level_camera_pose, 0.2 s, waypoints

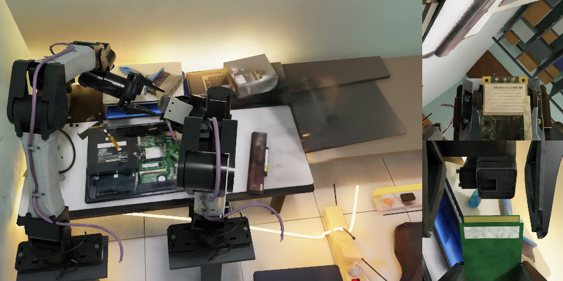R -104 801 698, -73 23 65, 36 -68 64, 29. L -143 792 701, 92 34 -17, 37 -67 64, 59. Camera 952, 0 81 59, 100 0 0
R474700424427523565536432564029 L464698425592534483537433564059

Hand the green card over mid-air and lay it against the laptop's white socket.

R474700424427523565535432564000 L467697425593534484536433564058
